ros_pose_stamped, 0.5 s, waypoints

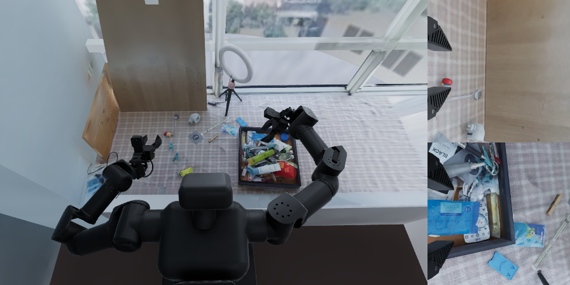R 555 -325 83, 8 41 -91, 98 -20 -1, 76. L 505 289 152, 87 -1 -50, -1 -100 1, 53. Camera -135 -24 1211, 50 -1 -87, -2 -100 0
right_pose: {position: {x: 0.5554, y: -0.3252, z: 0.0832}, orientation: {x: -0.757, y: -0.618, z: -0.164, w: 0.137}}
right_gripper: {position: 0.0755}
left_pose: {position: {x: 0.5047, y: 0.2893, z: 0.1522}, orientation: {x: 0.866, y: -0.003, z: 0.501, w: 0.005}}
left_gripper: {position: 0.0535}

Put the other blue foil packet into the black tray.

right_pose: {position: {x: 0.6153, y: -0.2067, z: 0.0925}, orientation: {x: -0.785, y: -0.580, z: -0.176, w: 0.129}}
right_gripper: {position: 0.0753}
left_pose: {position: {x: 0.5045, y: 0.2891, z: 0.1523}, orientation: {x: 0.865, y: -0.002, z: 0.501, w: 0.006}}
left_gripper: {position: 0.0543}
